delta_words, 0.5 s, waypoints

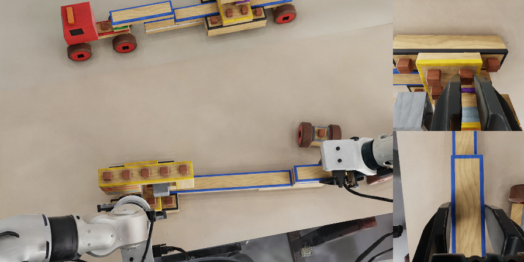R 238 865 207, -50 86 -3, -7 0 100, 31. L -113 864 143, -8 95 31, -99 -5 -12, 13. Camera 929, 0 95 32, 100 0 0

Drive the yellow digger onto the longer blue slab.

R down 2 near 2 tipnear 1 close 31 L right 18 up 1 cw 2 tipright 3 close 13
